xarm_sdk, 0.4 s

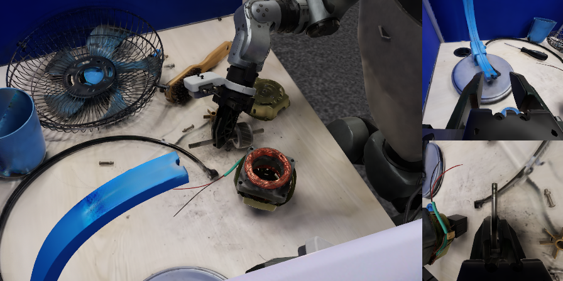R 244 -101 27, 48 46 -75, 7 -87 -49, 8. L 293 201 96, 91 -33 -27, -32 -94 8, 39. Camera 418 430 668, -19 -63 -75, -96 29 0
right.set_servo_cartesian([244.1, -100.5, 26.7, -146.6, -26.5, -11.7])
right.set_gripper_position(80)
left.set_servo_cartesian([292.8, 200.6, 95.9, 162.7, -73.9, -2.0])
left.set_gripper_position(407)

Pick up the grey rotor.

right.set_servo_cartesian([264.3, -84.4, 53.8, -140.1, -38.9, -10.9])
right.set_gripper_position(0)
left.set_servo_cartesian([300.3, 155.7, 119.0, 141.6, -76.2, 6.9])
left.set_gripper_position(356)
